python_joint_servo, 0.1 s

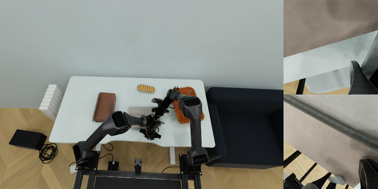R joints 14 136 -80 35 61 -28, 304 -107 67, -41 40 -82, 21 -83 -51, 0. L joints -62 138 -83 -8 41 -40, 166 -70 32, -10 -4 -99, -29 -95 7, 14. Camera -159 -10 1138, 52 1 -85, 4 -100 1
right.servo_j([0.241, 2.369, -1.396, 0.616, 1.065, -0.496])
right.gripper.move(0.000)
left.servo_j([-1.076, 2.413, -1.440, -0.138, 0.718, -0.704])
left.gripper.move(0.014)

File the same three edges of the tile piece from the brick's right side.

right.servo_j([0.244, 2.367, -1.389, 0.616, 1.037, -0.495])
left.servo_j([-1.106, 2.493, -1.634, -0.136, 0.868, -0.751])
left.gripper.move(0.007)
